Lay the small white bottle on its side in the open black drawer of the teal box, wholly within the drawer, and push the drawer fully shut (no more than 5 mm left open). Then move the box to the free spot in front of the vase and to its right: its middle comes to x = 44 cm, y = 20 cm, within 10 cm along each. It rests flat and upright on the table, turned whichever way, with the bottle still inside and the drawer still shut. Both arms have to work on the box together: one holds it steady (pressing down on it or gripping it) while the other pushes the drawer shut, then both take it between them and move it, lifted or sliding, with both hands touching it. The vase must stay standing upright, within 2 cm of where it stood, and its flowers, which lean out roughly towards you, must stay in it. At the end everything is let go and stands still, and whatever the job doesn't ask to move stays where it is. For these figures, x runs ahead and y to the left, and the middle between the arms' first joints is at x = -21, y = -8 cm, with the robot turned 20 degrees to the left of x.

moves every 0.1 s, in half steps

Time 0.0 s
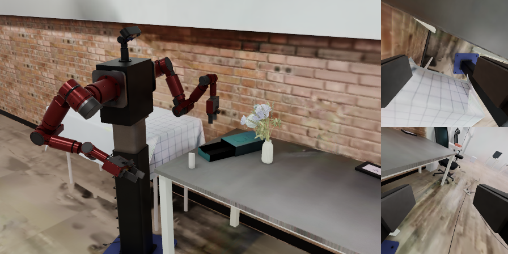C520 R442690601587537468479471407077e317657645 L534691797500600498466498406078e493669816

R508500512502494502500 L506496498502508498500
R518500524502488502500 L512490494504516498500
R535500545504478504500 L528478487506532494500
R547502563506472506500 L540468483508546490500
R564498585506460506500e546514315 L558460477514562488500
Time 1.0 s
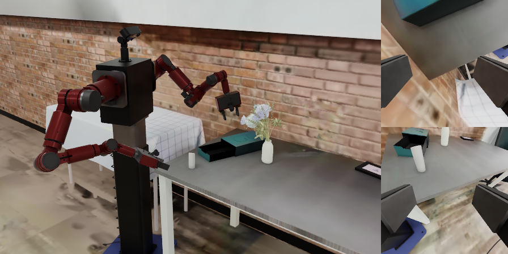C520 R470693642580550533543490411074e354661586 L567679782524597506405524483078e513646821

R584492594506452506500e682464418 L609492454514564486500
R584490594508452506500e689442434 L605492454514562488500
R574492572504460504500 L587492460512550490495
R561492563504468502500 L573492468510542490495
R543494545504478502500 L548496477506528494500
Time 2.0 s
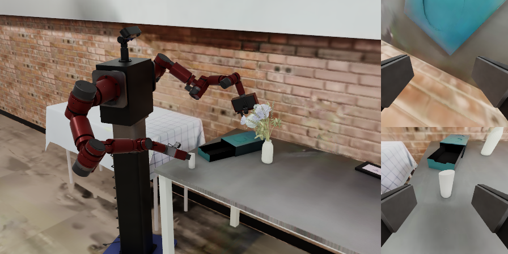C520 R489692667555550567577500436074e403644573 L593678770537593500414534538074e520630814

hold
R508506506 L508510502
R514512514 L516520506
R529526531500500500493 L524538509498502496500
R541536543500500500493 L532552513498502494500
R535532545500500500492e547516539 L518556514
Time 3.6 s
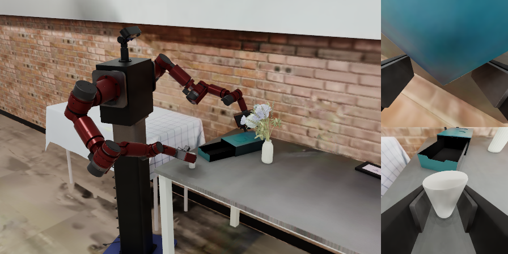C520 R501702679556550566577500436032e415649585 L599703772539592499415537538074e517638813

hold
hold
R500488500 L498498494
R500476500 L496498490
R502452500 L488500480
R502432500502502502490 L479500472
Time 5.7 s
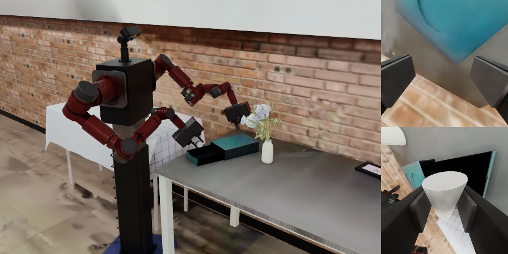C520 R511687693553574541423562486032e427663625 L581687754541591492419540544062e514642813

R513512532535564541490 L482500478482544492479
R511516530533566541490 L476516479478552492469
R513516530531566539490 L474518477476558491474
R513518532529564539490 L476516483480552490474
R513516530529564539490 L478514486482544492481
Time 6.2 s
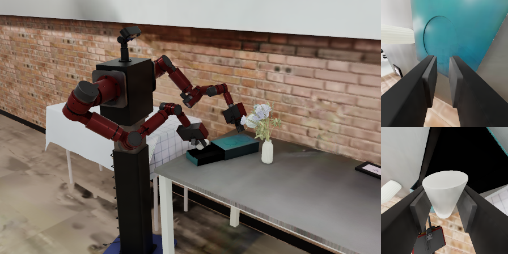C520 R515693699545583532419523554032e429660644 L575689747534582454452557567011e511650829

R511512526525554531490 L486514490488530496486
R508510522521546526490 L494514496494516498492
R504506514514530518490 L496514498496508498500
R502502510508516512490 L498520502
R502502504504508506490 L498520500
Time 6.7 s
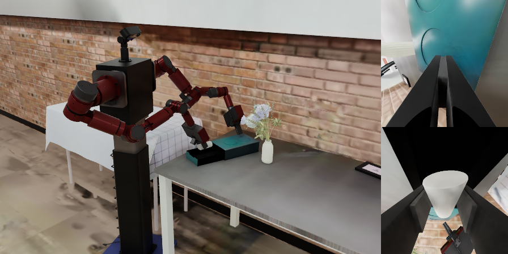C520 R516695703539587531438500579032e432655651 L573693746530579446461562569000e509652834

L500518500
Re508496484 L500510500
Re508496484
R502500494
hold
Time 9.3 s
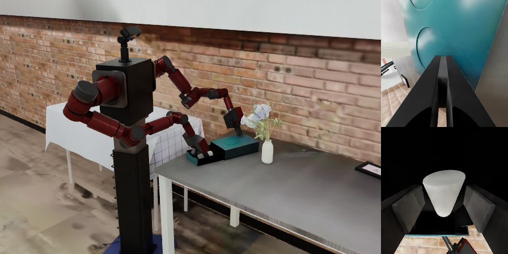C520 R517710705539587531439500579052e432656648 L573695745530579446461562569000e508653834

R496480494 L500502500
R490458492
R486438488
R479436472502496488500
R473440457504494478500 L500502500
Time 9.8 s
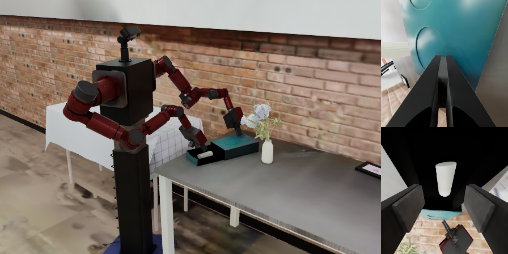C520 R514698702542585532437502578052e431658642 L573696745530579446461562569000e508653834

R463468429509488464515
R456488411511484450515
R452510409509486454515
R456516421507488460511
R473538445503494476500e401534460 L500502500
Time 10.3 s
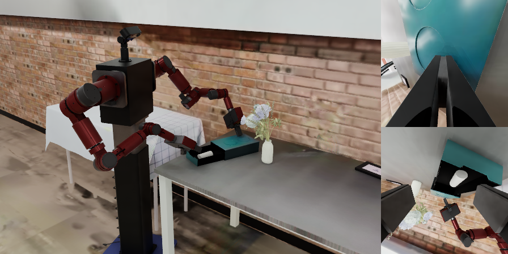C520 R504693682568557546433524570078e403677617 L573696745530579446461562569000e508654834

R485560468502496490500e434520489
R498558492
R502556498
R506540504
R508526508
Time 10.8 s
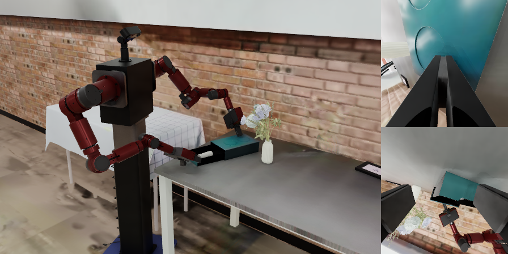C520 R504705680569554547433525570078e395680617 L573696745530579446461562569000e508654834

R506512506
R502504502
hold
hold
hold
hold
L500502500
hold
hold
hold
hold
hold
L500502500
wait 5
L500502500
hold
hold
hold
hold
R506500504
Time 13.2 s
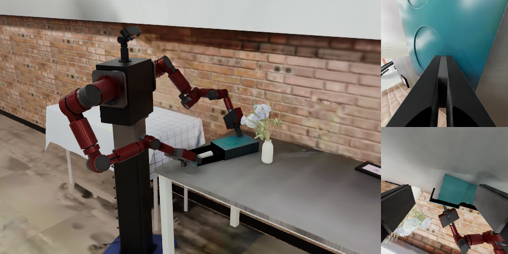C520 R505707680569554547433525570078e396680618 L573697745530579446461562569000e508654833

R514500508
R526498515
R536498521
R549498529
R559498533
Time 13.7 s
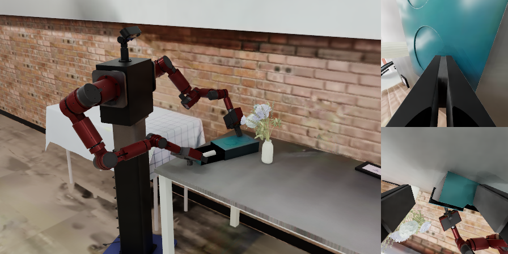C520 R514707685569554547433525569078e404677623 L573697745530579446461562569000e508654833

R561496535
R561494535e553478549
R563494537498500500500e553474551
R561494539
R561494537
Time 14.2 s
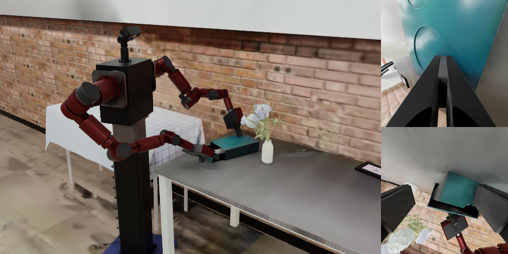C520 R530707694569555547433526569078e419670634 L573697745530579446461562569000e508654833

R561496537
R553494531
R545494525
R530496517
R520496514
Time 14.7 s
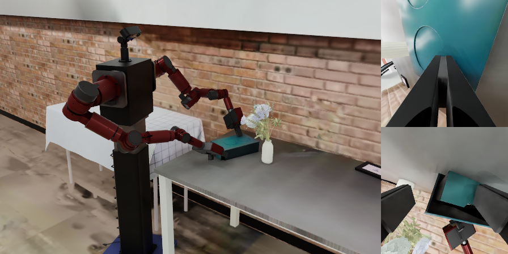C520 R542707700569555547433526569078e429660643 L573697745530579446461562569000e508654833

R510498508
R502498502
hold
hold
R502500500
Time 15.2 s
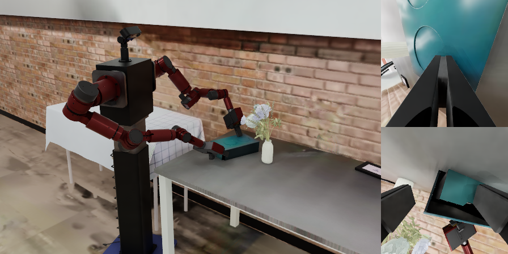C520 R542706701569555547433526569078e430659644 L573697745530579446461562569000e508654833

R504500502500502498500
R504500502
R502502504
R504500502
R504500502
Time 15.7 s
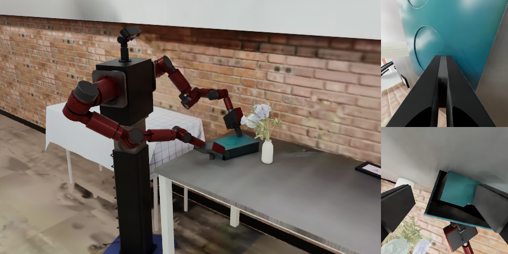C520 R543707701570554546433526570078e431658645 L573697745530579446461562569000e508654833

R504500504
R504500504
R504498502
R504498502
R504500502
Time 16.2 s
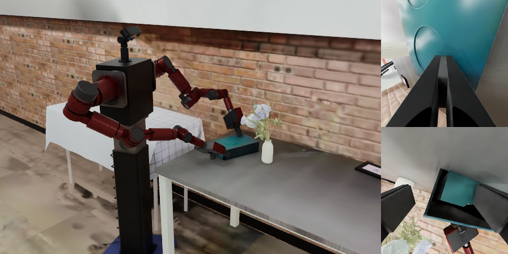C520 R544707702570554546433526570078e432657647 L573697745530579446461562569000e508654833

R504500502
R504500502
R500500500
R500500500
hold
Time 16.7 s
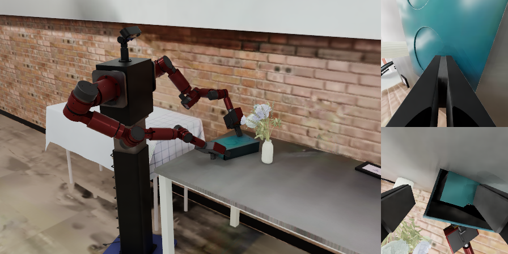C520 R545707702570554546433526570078e432656647 L574697746530579446461562569000e508654833

hold
hold
hold
R498500500 L500488500500500500514
R496500500 L500474500500500500510
R496502502 L514470516502488504520
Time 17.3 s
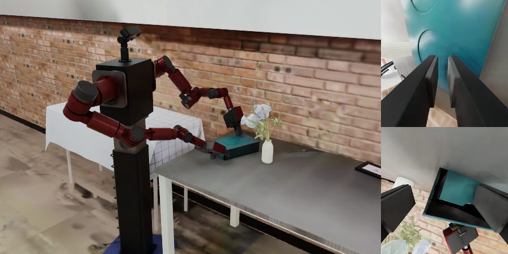C520 R545706702570554546433527570078e432657647 L574694746530579447459561568017e509653833

R496502504 L529470531506474506517
R496500506 L537476543508466506521
R496500506 L541482547508460506516
R496500506 L543486547508460508520
R496500506 L541486545508462508516
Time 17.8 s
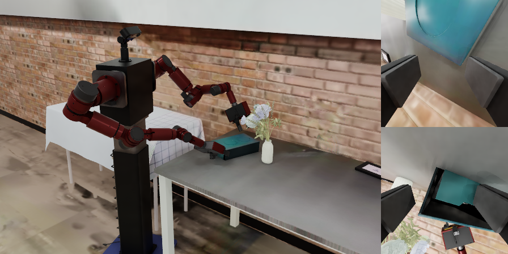C520 R544707703570554546434527570078e431657647 L584690759539586466434552554058e511649830

R498500508 L527506529506476504506
R498500508 L512530512502490502500
R496500508e504496492 L502550504
R496500506e504496490 L500556500
R498502500498498500500 L498550500
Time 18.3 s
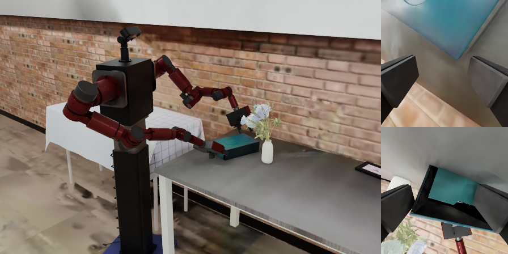C520 R543707705570554546433526570078e431657647 L586698761541587471429550549061e511651828

R498500504 L498540498
L498528492
L496520488
L498510492
hold
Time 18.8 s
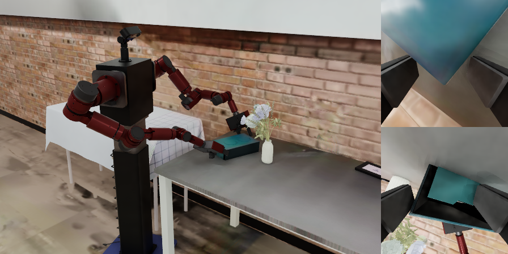C520 R543707706570554547433526569078e432657647 L586705760540587471429550550061e509654827

hold
hold
L498498500
L496498498502500498500
L496500498
L496500498
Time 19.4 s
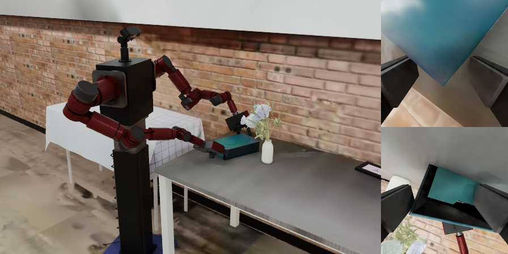C520 R543707706570554547433526569078e432657647 L585705759541587472429550550061e509654827

L496500498
L496500498
hold
L496500498
L496500498
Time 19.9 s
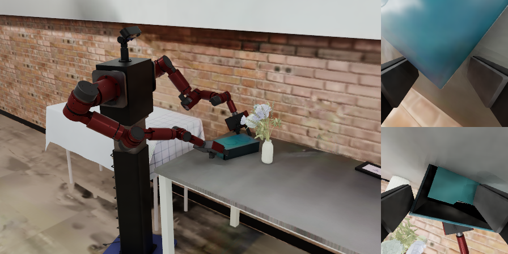C520 R543707706570554547433526569078e432657647 L584705759541587472429550550061e508654827

L496500498
hold
L496500498
L496500498
L496500496
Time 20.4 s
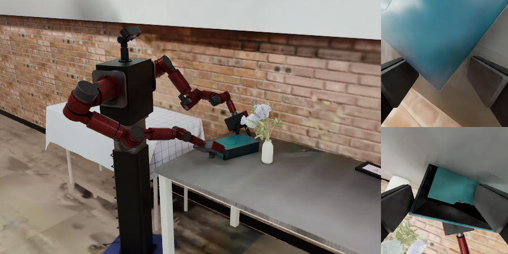C520 R543707706570554547433526569078e432657647 L584705759541587472429550550061e508655827

L494500496
L494500496
L500500500
hold
hold
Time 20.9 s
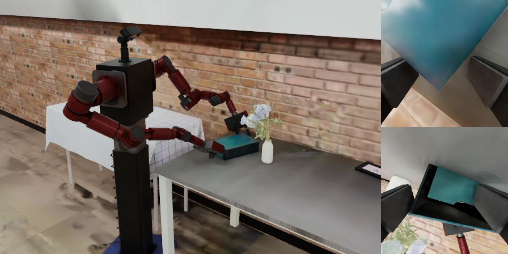C520 R543707706570554547433526569078e432657647 L583705759541587472429550550062e508655827

L500498502
L502498504
hold
hold
hold
R494500496502502502500 L498500492
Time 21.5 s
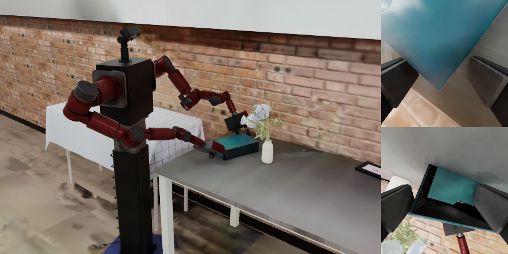C520 R543707706570554547433526570078e431658646 L583705759541587472429550550062e508655827

R486502494504502504500 L498500482
R470506485508504506500 L485500472498502500500
R458506479510506506500 L471500469498506500500
R443510471510508508500 L457502459500508500500
R433510465512510510500 L449502451500510500500
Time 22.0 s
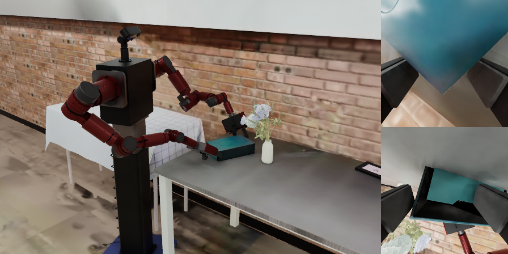C520 R534707702569555548435518574078e424666639 L578705752541586470431550552062e507656824

R439510469512508508500 L453500455500510500500
R449510475510508508500 L461500463500508502500
R466508483506506506500 L471500475
R478506488504502502500 L482500484
R490502494 L492490498
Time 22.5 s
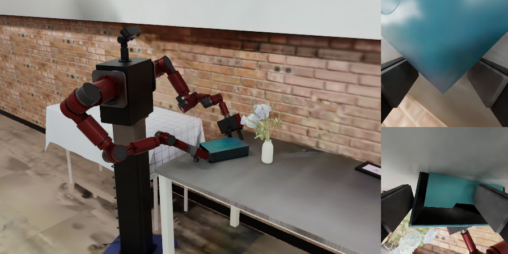C520 R522709697569554548439508578078e412674633 L569704744538587468433550556062e505659821

L498478508
L492466516500502498488
L484460520500502498488
L452476519500500500464
L426490516500500500467
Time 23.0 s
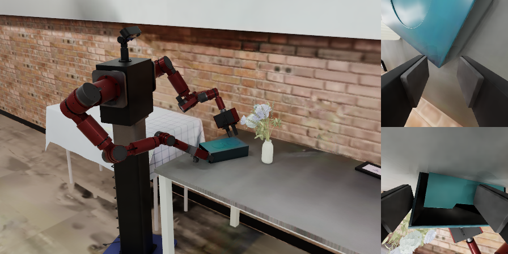C520 R522709697569554548439508578078e412674633 L562697748538586468434550556029e505659825

L412508502508518508465
L410520490518532514478
L426526480524544517494
L437532471526552519500
L461524471520540516500
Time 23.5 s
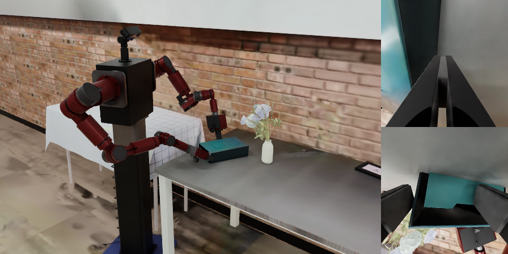C520 R522709697569554548439508578078e412674633 L541704744515596476454528584000e507657821

L473520471516528512500e503490442
L491516472508514506500e491502450
L501512470
R502502494502502502500 L505506476
R504502488 L505500476498500498500
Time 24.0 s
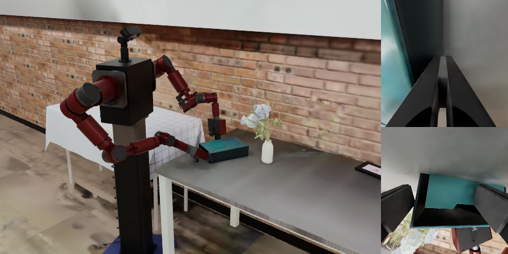C520 R522709696569554548439507579078e412674632 L540707737509598480461522589000e507655811

R507502472504500502500 L507496466494500496500
R511502460 L507496458492500496500e485508470
R515500442504500504500e507494468 L507496442488500496500e483508462
R517500432506500506500 L504498428486500496500
R521498430506502504500 L508498428486500494500
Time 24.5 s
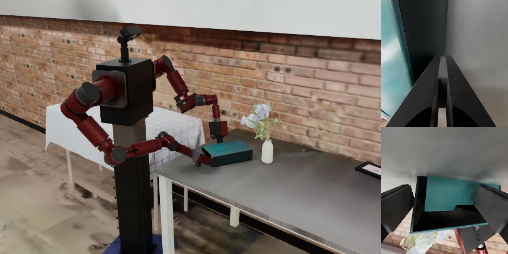C520 R525709685566555551438502579078e414673625 L543707725513595472462531587000e504656804

R520500428504502504500 L508498428486500494500
R520500428502498502500 L508498428482502492500
R522498426500496500500 L508498428480502490500
R522498428500496500500 L509502430480500490500
R522498428500496500500 L507502430478500492500
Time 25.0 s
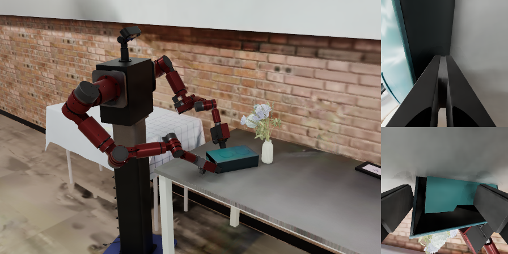C520 R530710667564554554436499577078e418667613 L546706705520587455466549580000e501656796

R519496438 L505502440482500494500
R517496448500498500500 L505502452488500496500e481504472
R511500466 L503500468494500498500e486500476
R510498478 L500500478496500498500
R504500490 L500500490
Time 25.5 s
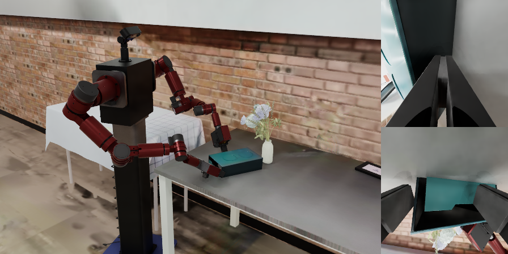C520 R533709655563554555434499576078e422663609 L547706694524581446468559574000e498657791

hold
hold
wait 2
R504500502
R508500504
R510498506
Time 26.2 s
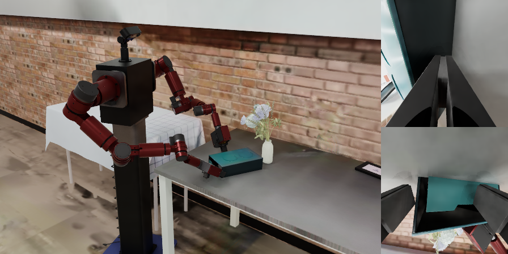C520 R534710655563555555435499576078e423662610 L547707694524581446468559574000e497657791

R510498506
R506500506
R502500504
hold
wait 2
R494500492 L496498506
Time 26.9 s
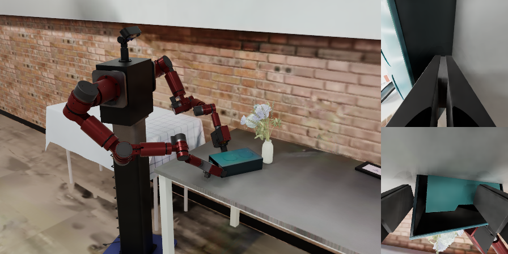C520 R535709655563554555434499576078e423662610 L547706694524581446468559574000e497657791

R488500484 L494498514
R473494467 L491484524
R461488453 L489468530
R459478447 L489460530
R461466451 L491454530
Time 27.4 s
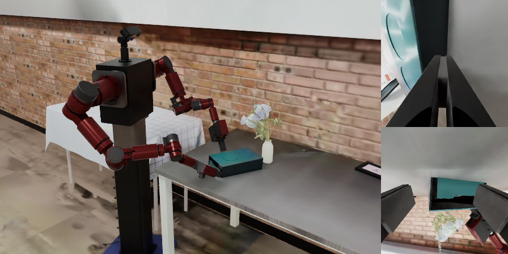C520 R527705646563554556434499575078e416664602 L544699701524581446468559574000e498660797

R473474465 L494466520
R486484476 L496480512
R494492490 L498490506
R498498496
hold
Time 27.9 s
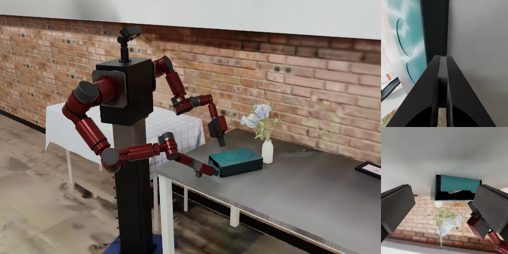C520 R524701643563554555434499575078e412664598 L543695703524581446468559574000e499660799

hold
L500500500500500500540
L500500500500500500540
L500500500500500500540
L500500500500500500540
L500500500500500500528
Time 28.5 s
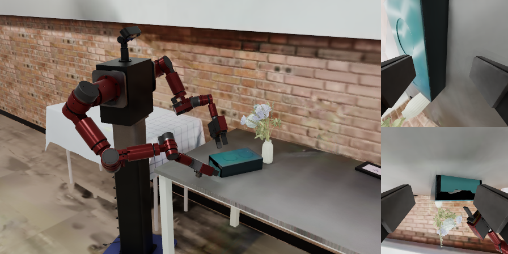C520 R524702642563554555434499576078e412664598 L543695703524581446468559574072e499660799

L500500500500500500509
hold
hold
hold
hold
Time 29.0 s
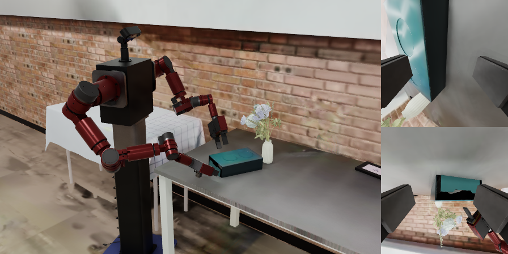C520 R524702642563554555435499576078e412664598 L543695703524581446468559574077e499660799

hold
hold
hold
hold
hold
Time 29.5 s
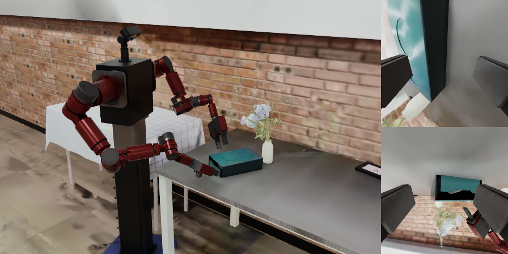C520 R524702642563554555435499576078e412664598 L543695703524581446468559574077e499660799

hold
hold
hold
hold
hold
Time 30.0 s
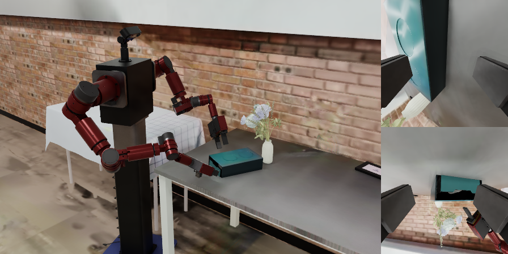C520 R524702642563554555435499576078e412664598 L543695703524581446468559574077e499660799

done
